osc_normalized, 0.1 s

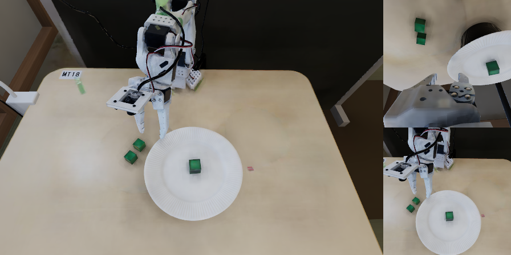R 235 -62 129, 55 -16 -82, 33 94 4, 32. Camera 441 -11 456, -54 6 -84, 5 100 4

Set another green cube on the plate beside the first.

[-0.035, -0.033, -0.041, 0.004, -0.003, -0.060, 0.41]
